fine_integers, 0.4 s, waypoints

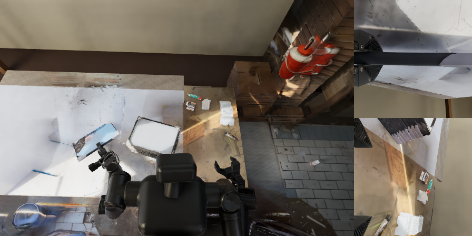R 280 -330 266, 81 23 -55, 28 -96 1, 103. L 403 577 130, 68 57 -46, 36 29 89, 19. Camera -88 -1 1538, 47 -1 -88, 2 -100 2
27951,-33009,26615,-26307,-3751,-14268,10300,40257,57713,12967,10059,21445,13061,1875

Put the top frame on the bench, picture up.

27951,-33008,26614,-26307,-3751,-14268,10300,39996,56940,9582,10053,21475,12908,4344
